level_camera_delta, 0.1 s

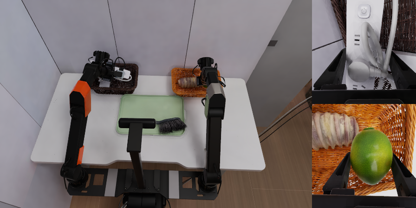R 301 995 823, 25 84 49, 97 -24 -8, 63. L -243 967 877, 25 75 62, -21 66 -72, 66. Camera 1090, 0 83 56, 100 0 0

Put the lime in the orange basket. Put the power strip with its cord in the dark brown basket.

R507521498497502498460 L502526513500501503459
